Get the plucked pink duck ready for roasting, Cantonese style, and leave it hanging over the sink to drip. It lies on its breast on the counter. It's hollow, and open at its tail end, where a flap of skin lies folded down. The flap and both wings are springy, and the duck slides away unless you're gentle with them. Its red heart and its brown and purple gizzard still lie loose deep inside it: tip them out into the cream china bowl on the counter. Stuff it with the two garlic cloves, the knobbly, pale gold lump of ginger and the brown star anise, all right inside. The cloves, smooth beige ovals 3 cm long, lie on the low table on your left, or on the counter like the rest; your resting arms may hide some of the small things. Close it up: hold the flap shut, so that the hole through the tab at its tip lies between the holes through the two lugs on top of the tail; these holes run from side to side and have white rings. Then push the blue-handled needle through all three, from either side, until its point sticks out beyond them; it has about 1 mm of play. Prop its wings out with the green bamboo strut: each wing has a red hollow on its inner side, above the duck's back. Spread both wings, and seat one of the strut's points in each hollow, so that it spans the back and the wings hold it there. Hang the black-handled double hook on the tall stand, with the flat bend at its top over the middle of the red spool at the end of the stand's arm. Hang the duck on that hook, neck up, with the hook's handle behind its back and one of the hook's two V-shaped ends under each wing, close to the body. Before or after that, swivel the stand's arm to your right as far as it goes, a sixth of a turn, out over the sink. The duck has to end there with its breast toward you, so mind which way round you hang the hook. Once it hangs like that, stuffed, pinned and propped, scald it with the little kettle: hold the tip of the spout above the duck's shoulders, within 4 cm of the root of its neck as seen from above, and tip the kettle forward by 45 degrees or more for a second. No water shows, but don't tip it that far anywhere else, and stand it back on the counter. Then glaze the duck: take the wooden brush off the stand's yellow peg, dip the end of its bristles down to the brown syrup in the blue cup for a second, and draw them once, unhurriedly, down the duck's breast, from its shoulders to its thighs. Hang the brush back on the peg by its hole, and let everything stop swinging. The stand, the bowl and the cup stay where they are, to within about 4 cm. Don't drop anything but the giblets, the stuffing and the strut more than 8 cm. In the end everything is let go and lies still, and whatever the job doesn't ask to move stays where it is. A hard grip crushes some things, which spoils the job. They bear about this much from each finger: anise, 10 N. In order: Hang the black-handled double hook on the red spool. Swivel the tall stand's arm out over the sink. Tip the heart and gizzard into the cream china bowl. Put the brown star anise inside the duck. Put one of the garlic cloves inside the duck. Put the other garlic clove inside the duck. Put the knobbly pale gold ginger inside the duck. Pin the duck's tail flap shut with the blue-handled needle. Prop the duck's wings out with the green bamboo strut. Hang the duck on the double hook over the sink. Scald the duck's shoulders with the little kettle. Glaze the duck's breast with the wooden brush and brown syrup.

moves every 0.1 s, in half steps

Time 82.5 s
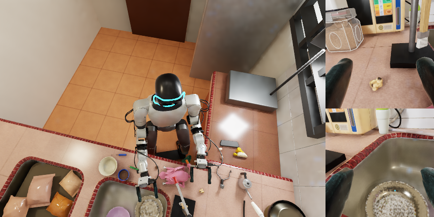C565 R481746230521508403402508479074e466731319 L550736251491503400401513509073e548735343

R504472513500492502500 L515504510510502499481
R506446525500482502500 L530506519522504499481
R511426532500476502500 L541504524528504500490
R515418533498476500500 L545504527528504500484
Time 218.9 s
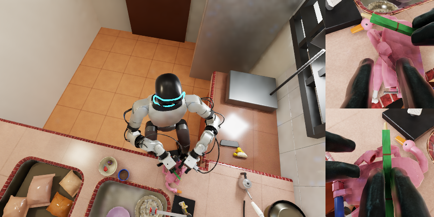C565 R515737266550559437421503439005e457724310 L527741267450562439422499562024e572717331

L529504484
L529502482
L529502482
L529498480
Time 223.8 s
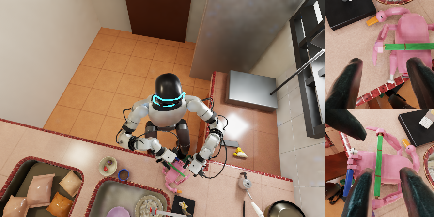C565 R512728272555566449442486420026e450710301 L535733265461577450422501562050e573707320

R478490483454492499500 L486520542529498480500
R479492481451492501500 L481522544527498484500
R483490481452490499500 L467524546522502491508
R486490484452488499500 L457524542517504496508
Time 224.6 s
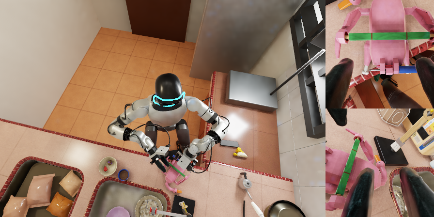C565 R505727268563534430452447430026e435710315 L526737275470587461422501563071e572697315

L494512511
R496502497 L499504506
R494504499 L501504504
R494504499 L501504504
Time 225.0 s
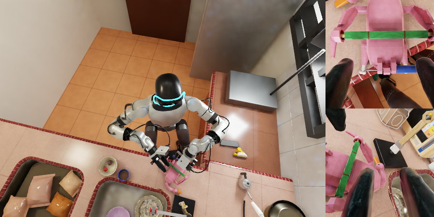C565 R506726268564532430452446431026e435710315 L525738275469588463422500563072e572697315

R496502499 L502504502
L500502502
hold
hold
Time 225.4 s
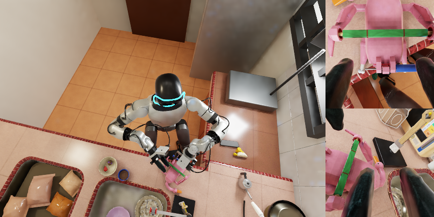C565 R505726268564532430452445431026e435710316 L525738276469588464422499563072e572697315

hold
hold
R498496502486494500500 L495514495498498502500
R497492504472488498500 L487530490496496501500
R497490506462484498500 L486540486496494501500
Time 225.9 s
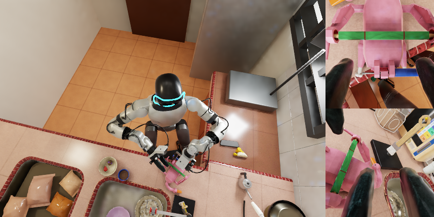C565 R504726268566525429454439435026e433709318 L523741275469587463422498562072e572699315

R499488508460482498500 L486540484
R499488508458480498500 L490540482500496498500
R497488508458482498500 L492540485
R497488508458480498500 L492540485503500494500
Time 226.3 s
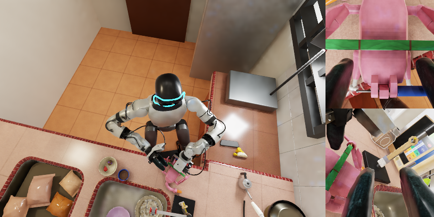C565 R504724269573509432459426446026e431708321 L521747273469587462421499561072e569703314

R497488510460480500500 L492538485503500494500
R494488511462480500500 L497526491e482522495
R494488511464478499500 L501512494e490518501
R492486513464476499500 L502502498500500500460
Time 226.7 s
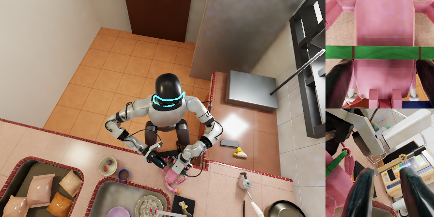C565 R503721271582492443466414463026e431708321 L520752271471589464421499561067e566706312

R492486511464476499500 L502498498500500500460
R492482513466474499500 L500500500500500500460
R492480513468472499500 L500500500500500500460
R492478515472470500500 L498500500500500500460
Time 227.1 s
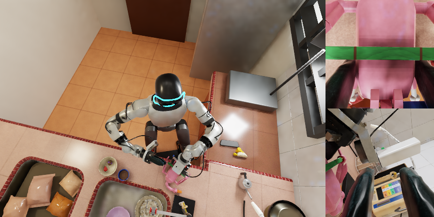C565 R502719274591482462472407477026e432707318 L520751271471589464421499561062e566706313

R488476512472470500500
R488474514474468500500 L509486509495506505490
R488472514475468502500 L518470517492510511490
R488470514477466503500 L523456524488516514490
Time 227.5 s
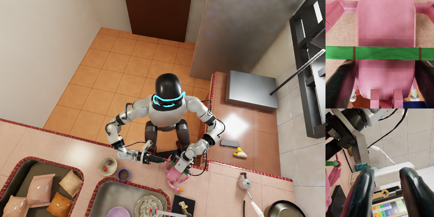C565 R501715277597480485478403488026e434704314 L524750274468588464422498563062e570705316

R488468514478466501500 L515444520485520520490
R488470512478468501500 L513444520480524525490
R488470514478468501500 L511446518475528529490
R491478507486480500500 L506452515471532530490
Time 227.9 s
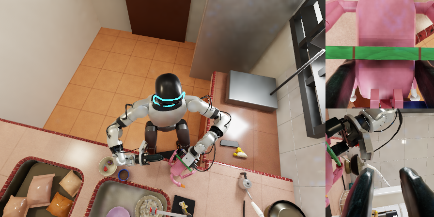C565 R499711280598482509482402497026e437702309 L529744279453580463431493572062e579701327

R494486499494492499500 L501454510471534532490
R497490493 L499458508471534534490
R499486492499502494500 L501460506469534532490
R501486492499502494500 L503462507469532532490
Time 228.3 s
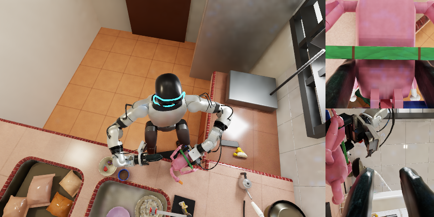C565 R498711281598484512484401498026e437702308 L530740282434566464445491583062e582699336

R501484492499502494500 L505464507469532530490
R501486494 L505464509471530530490
R501490496 L507466509471530530490
R500494498 L498468512473530530490e491536507
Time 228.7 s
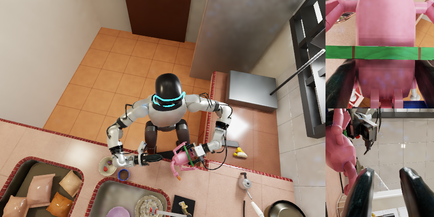C565 R499709280598481511482402498026e437702307 L531736285416545471465495593062e582702340

R500496498 L494470511473530530490e488542500
L482472511473530530490
L476474509474526526490
L480482509481518519490
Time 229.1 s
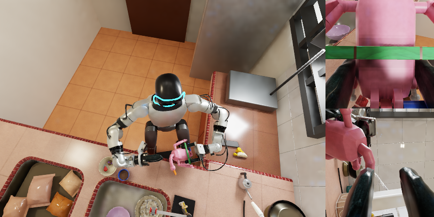C565 R499709280598481511481402498026e437701307 L527733287405527481481503598062e579710339

L481486505486512512490
L479488503490510511490
L477488503493510509490
L481490503493508509490
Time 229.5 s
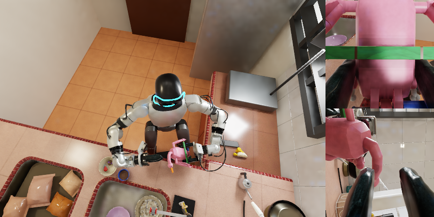C565 R499709280598481511481402498026e437701307 L525732287403521485486506599062e578712338

Re498488498 L481490503493508509490
Re498488498 L481490503493508509490
R500504502 L481490503493508509490
L488490502495506507490
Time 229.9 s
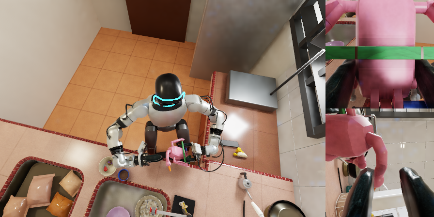C565 R499709280598481511481402499026e437700307 L522731288402517489490509599062e576714337

L492492501495504505490
L496492501
L496492501
L496492501
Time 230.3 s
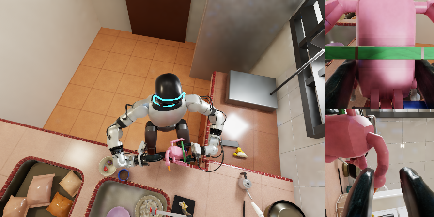C565 R499709280597481511481402498026e437700307 L521731288402516489491510599062e576715336

L496492501
L496492501
L498492500
L498494500
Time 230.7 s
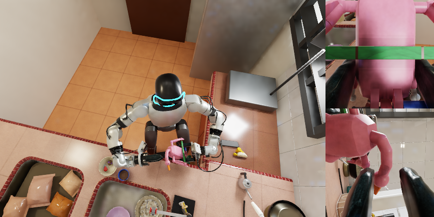C565 R499709280598481511481402498026e437700307 L521730288402515490491511599062e576715336

hold
hold
hold
R510498501
R520496503
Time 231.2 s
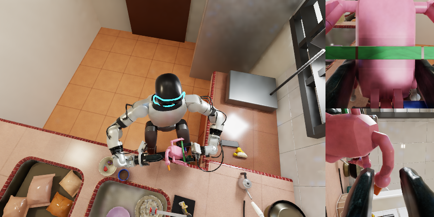C565 R499709280598482511482402498026e437700307 L521730288402515490491511599062e576715336

R527492506498500498500
R529490506
R531490507499498496500
R531492507
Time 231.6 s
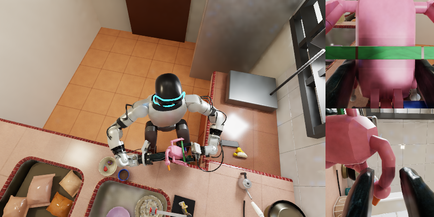C565 R504708281597481512481402500026e438701307 L521730288402515490491511599062e576715336

R521494505
R512496502
R506498501500498498474
R504498501500498498474
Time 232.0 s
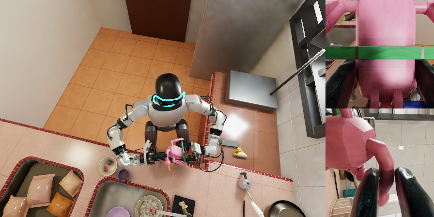C565 R506707282597480512480402500016e438701306 L521730288402515490491511599062e576715336

R504502501500498500486
R502502500500500500486
R502502500500500500486
hold
hold
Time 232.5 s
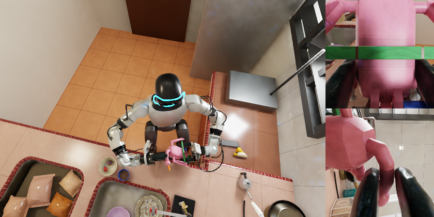C565 R506707282597480512480402500016e438701306 L521730288402515489491511599062e576715336

L500500500500500500514
L500500500500500500511
L500500500500500500509
R498490500 L502504500
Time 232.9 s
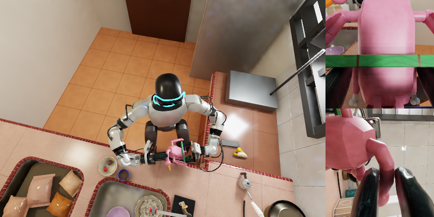C565 R506709282598482513482402500016e439701306 L520730288401514490491512599071e576715336

R498490500 L502504500
R498492500 L502504500
R498492500 L502504498
R498494498 L526500502
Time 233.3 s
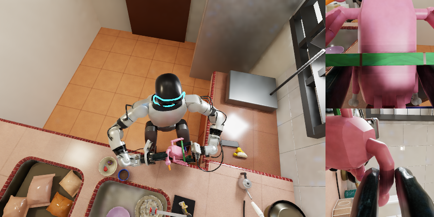C565 R506708282597481513481402500016e438701306 L521730288402514490491511599072e576714336

R498496498 L550498505
L564492505
L566490506
L566488506500496502500
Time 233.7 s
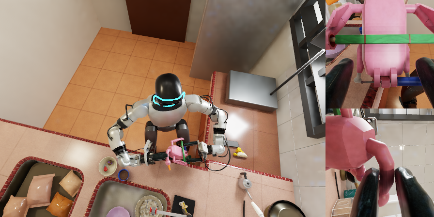C565 R506708282597480513480402500016e438701306 L530729289402515490492511599072e578712338

L564488505501492504500
L553486498501478510500
L544486492500468516500
R494498489504514503490 L530484486497460518500
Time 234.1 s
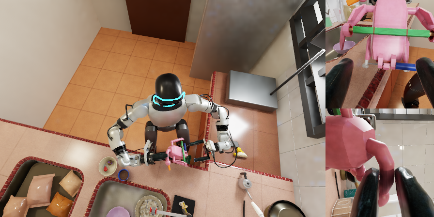C565 R506708282597481511480402499016e438701307 L540727289403510477477509597072e579711343

R485498478507530505490 L519480481495458518500
R482498471509540505490 L504478470495460518500
R484494469510542503490 L493478463495462518500
R484492469510542503490 L482482459498466516500
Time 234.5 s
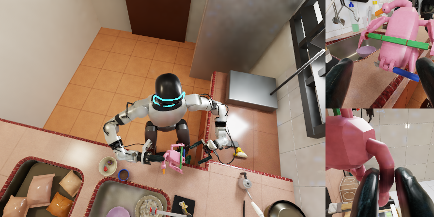C565 R502708276598485487484401498016e432698313 L540724284412499453453507588072e579711348

R482492469512542504490 L474486460498470512500e498504500
R482494469512542504490 L467492461501476508500e495508491
R482494469511542506490 L463498462501480508500
R483496467509542505490 L463496460501480508500
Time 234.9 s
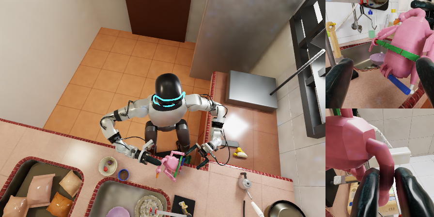C565 R498707270591490460487401495016e428694319 L535721276421492440439504579072e578714346

R483496467509542505490 L463498460501482506500
R483498467511542508490 L463498462503482507500
R480500469511542508490 L463498462503482507500
R481500467511542508490 L461498462501482506500
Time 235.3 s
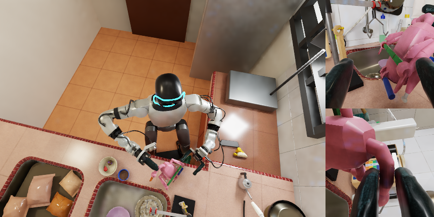C565 R494707264578496437488401491016e427691321 L529719268429489430430500571072e575717343

R479502466511542510490 L461496462501482506500
R479500465510542512490 L473500478502490502500
R479498463510542512490 L485504494
R480496461508542511490e514534476 L491506503
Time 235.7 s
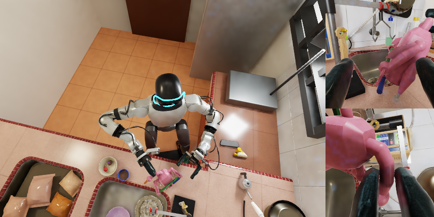C565 R490707257558506419490402485016e428692319 L526719263435488425425498566072e573720340

R478498460508542511490e519538466 L493504503
R476494458506542513490 L493502503
R474484456504542515490 L493502503
R474494460506540513490 L496500501
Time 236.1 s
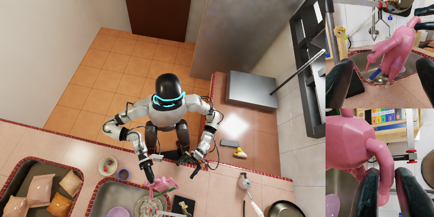C565 R488707250537516409491403479016e433697311 L525719264434488426425498566072e573720340

R473496464506536513490
R474494468502532510490
R481490479497522508490
R487488482495516505490
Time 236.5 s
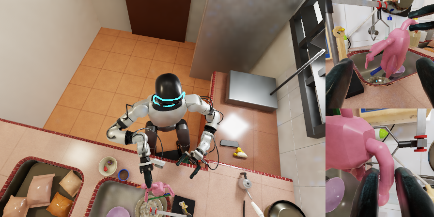C565 R485709246521524405492404474016e439697304 L525719264434488426425499567072e573720340

R489484482495514505490
R491480478495516505490
R491480480495516505490
R489482480495516503490
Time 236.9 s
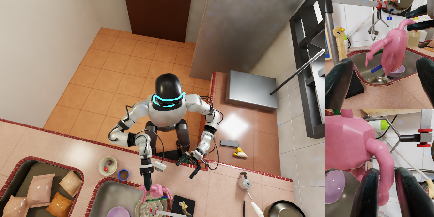C565 R483709244512527404493404472016e442696301 L525719264434488426425499567072e573720340

R490484482495514503490
R494482487494508501490
R497482493492504501490
R501482496492502501490
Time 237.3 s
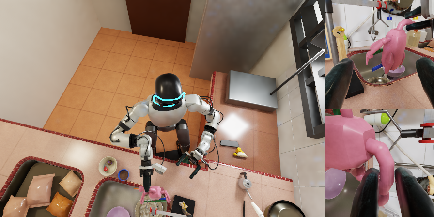C565 R482709242507528404493405471016e444696299 L525719264434488426425499567072e573720340

R501482496492500501490
R503480494490500501490
R503480494490498501490
R501486496494500499490
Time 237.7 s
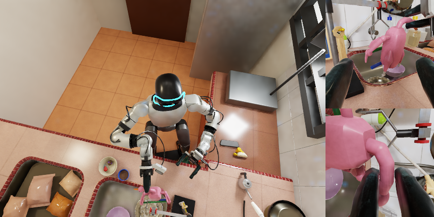C565 R482707242507526404493404474016e444696299 L525719264434488426425499567072e573720340

R500492498
R500496500
hold
hold
